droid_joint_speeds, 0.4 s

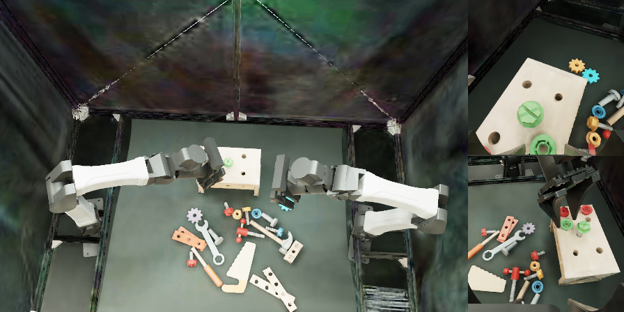R joints -3 68 71 -44 -3 -3, 69 -148 233, 13 75 -65, 99 -16 1, 58. L joints 9 94 74 -18 -3 -2, 150 32 154, 29 -72 -63, -93 -38 0, 48. Camera -274 -38 1347, 38 1 -93, 2 -100 0

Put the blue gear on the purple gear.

[-0.23, -0.16, -0.41, 0.06, -0.37, -0.43, 0.22, -0.01, -0.18, 0.08, -0.25, -0.01, 0.00, 0.34]
